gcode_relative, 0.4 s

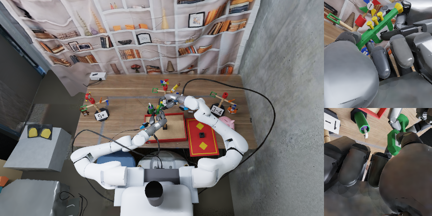R 489 -7 310, -30 55 -78, -95 -20 22, 11, tips -33 -154 230, -33 -171 229, -9 -140 134, 11 -142 126, 27 -153 114. L 476 18 283, 99 12 4, 12 -99 -8, 14, tips -36 157 224, -37 179 225, -13 148 138, 9 151 137, 24 157 120. Camera -110 -33 1416, 47 2 -88, 0 -100 -2

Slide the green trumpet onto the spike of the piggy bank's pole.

T1 G91 G1 X0.7 Y-0.9 Z1.2 A-0.1 B0.1 C0.1 S0.0
T2 G91 G1 X-0.4 Y3.2 Z3.6 A0.0 B0.0 C0.0 S48.7
T2 M100 (thumb) -7.2 -13.3 4.8
T2 M100 (index) -5.6 16.4 4.3
